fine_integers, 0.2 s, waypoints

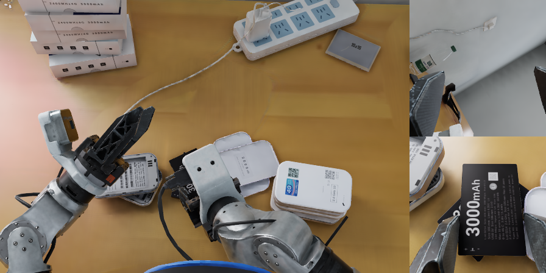R 301 30 22, 64 37 -68, 50 -87 0, 48. L 326 97 191, 64 -66 40, -52 1 86, 66. Camera 42 8 739, 42 2 -91, 4 -100 0
30076,3009,2200,-26087,-6970,-11406,4821,32628,9740,19097,11974,2448,10071,6581

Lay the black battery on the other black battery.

29983,3106,1865,-25953,-7032,-11497,3358,32629,9738,19096,11972,2441,10077,6576
